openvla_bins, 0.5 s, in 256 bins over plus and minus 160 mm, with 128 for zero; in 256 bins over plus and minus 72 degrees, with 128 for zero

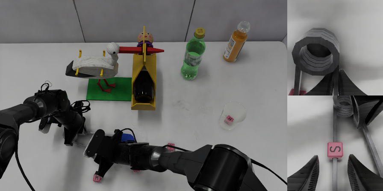R -146 174 856, -64 11 76, 37 -83 42, 35. L -205 119 909, 17 48 86, 14 -87 46, 6. Camera 879, 0 -46 -89

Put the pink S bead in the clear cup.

115 130 139 128 127 127 92 128 128 128 128 128 128 0
